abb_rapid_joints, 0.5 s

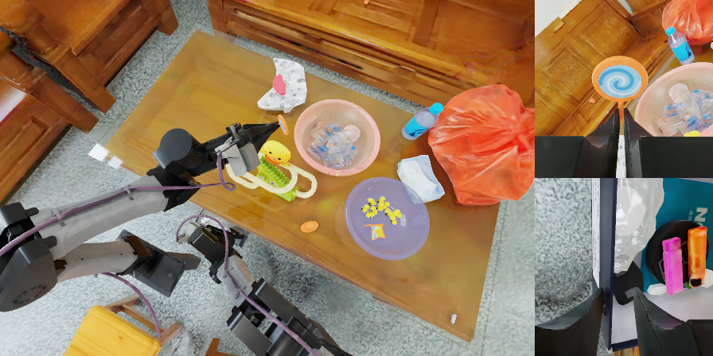R joints 76 144 84 1 9 -23, 161 169 98, 27 46 -84, 95 4 32, 28. L joints -21 82 44 48 23 33, 405 105 522, 71 -68 17, -47 -64 -60, 4. Camera 151 -3 986, 29 14 -95, 44 -90 0
T_ROB_R: MoveAbsJ [76.2,143.6,83.7,1.3,8.9,-23.4], vmax, fine, tool0;
T_ROB_R: g_MoveTo 27.8;
T_ROB_L: MoveAbsJ [-20.8,81.5,44.2,48.0,22.6,33.3], vmax, fine, tool0;
T_ROB_L: g_MoveTo 3.5;

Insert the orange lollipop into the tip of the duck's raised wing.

T_ROB_R: MoveAbsJ [72.4,116.1,55.0,2.0,3.6,-21.4], vmax, fine, tool0;
T_ROB_L: g_MoveTo 0.0;
